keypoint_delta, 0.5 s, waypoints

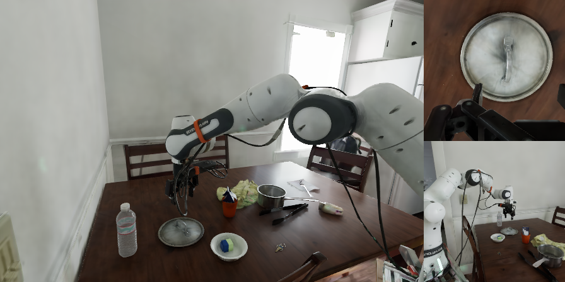R -107 429 764, 0 100 0, -68 0 -74, 84. Camera 582, 1 23 97, 100 -3 0

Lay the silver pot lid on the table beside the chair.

R498500501497501498503501504
